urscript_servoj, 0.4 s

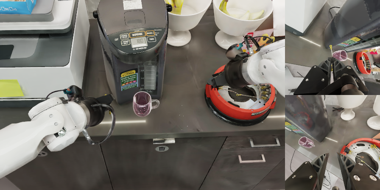R joints 37 -32 -43 -90 114 45 5, 547 -235 161, 45 37 -81, 42 -89 -17, 19. L joints 11 -29 -8 -119 -149 1 50, 486 93 138, 61 -38 -69, 18 -78 60, 2. Camera 17 12 869, 57 -3 -82, -6 -100 0
servoj([0.6438, -0.5630, -0.7567, -1.5736, 1.9941, 0.7914, 0.0904]) # right
rq_move(200) # right
servoj([0.1974, -0.5116, -0.1475, -2.0770, -2.6040, 0.0091, 0.8729]) # left
rq_move(250) # left

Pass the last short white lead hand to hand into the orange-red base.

servoj([0.6737, -0.5313, -0.7438, -1.6610, 2.2656, 0.7968, -0.0770]) # right
rq_move(182) # right
servoj([0.2214, -0.6498, -0.1573, -2.0832, -2.5991, -0.1303, 0.8440]) # left
rq_move(255) # left
